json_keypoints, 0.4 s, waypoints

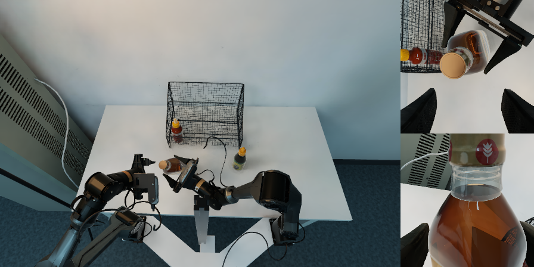R 198 148 176, 59 81 -7, 75 -51 42, 79. L 133 201 274, 51 -35 -78, -84 -1 -54, 58. Camera -166 18 1010, 53 2 -85, 2 -100 -1
{"right": {"points": [128.0, 50.9, 183.9, 161.1, 173.1, 154.7, 235.5, 122.7, 196.6]}, "left": {"points": [71.0, 242.4, 368.4, 99.6, 200.2, 252.9, 165.5, 200.9, 295.6]}}

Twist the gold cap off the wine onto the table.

{"right": {"points": [112.1, 63.1, 179.0, 163.2, 173.1, 155.2, 204.6, 144.8, 186.6]}, "left": {"points": [79.7, 236.4, 350.9, 100.3, 197.2, 232.8, 168.0, 195.7, 270.6]}}
